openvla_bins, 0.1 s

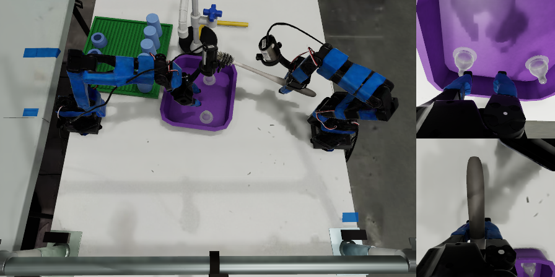R 200 -131 673, -17 19 97, -29 93 -23, 10. L -31 -112 675, 45 26 85, -7 -94 33, 26. Camera 672, 2 -33 -94

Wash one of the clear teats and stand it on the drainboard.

128 128 128 128 128 128 0 130 131 127 128 131 131 56
